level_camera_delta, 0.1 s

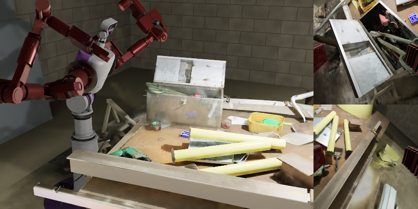R -209 318 1447, 84 52 -15, 9 -42 -90, 92. L 29 365 2297, 65 75 -12, -60 41 -68, 92. Base. Head 0 29. Camera 904, 0 34 94, 100 0 0

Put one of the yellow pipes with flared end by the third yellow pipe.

R500500500500500500500 L500500500500500500500 B510499503
